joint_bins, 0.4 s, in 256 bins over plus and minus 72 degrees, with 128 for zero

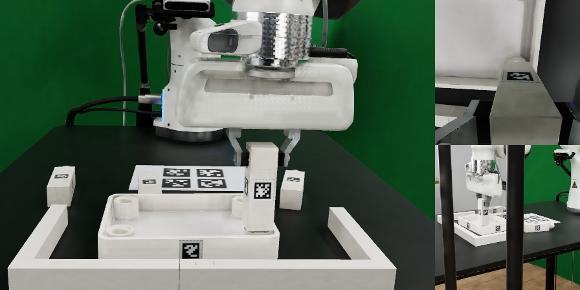R joints 16 27 -14 -119 8 148 41, 587 25 121, 0 -2 -100, 0 100 -2, 32. Camera 1151 -107 276, -96 14 -24, 13 99 3

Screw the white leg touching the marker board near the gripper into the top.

143 131 113 129 139 125 202 100
